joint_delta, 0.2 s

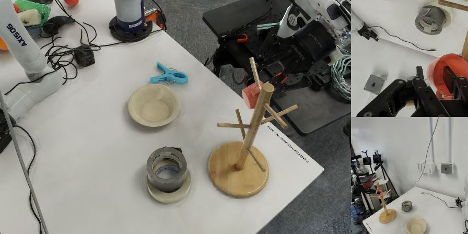R joints 4 -30 36 -162 -83 158 98, 397 232 289, 81 -9 -57, -15 92 -36, 34. Camera 761 551 823, -26 -50 -83, -88 47 0

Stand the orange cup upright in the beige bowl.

R498504503502498498504501
